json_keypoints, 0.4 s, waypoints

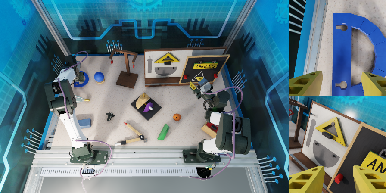R 359 -277 219, 84 53 4, 48 -78 40, 36. L 504 465 69, 44 32 -84, 15 -95 -29, 49. Camera -158 -4 961, 50 0 -87, -1 -100 -1
{"right": {"points": [258.2, -341.3, 214.0, 346.0, -255.0, 207.7, 372.9, -299.1, 230.1]}, "left": {"points": [450.9, 426.5, 169.5, 508.7, 432.6, 58.9, 498.4, 498.3, 78.9]}}

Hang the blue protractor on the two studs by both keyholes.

{"right": {"points": [258.2, -341.3, 214.1, 346.0, -254.9, 207.7, 373.0, -299.2, 230.1]}, "left": {"points": [473.8, 441.9, 127.2, 533.4, 448.8, 17.5, 522.4, 514.8, 38.0]}}
